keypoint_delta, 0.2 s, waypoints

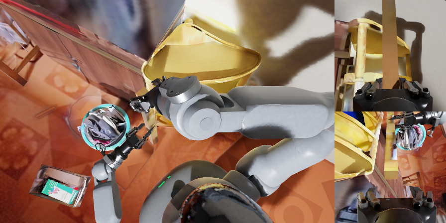R -69 627 270, -41 79 47, -75 0 -66, 73. L -74 1012 274, 71 -33 62, 65 -1 -76, 33. Camera 1496, 0 95 31, 100 0 0

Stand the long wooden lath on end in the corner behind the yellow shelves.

R500500500496500497503500503 L499498500478498525521497475
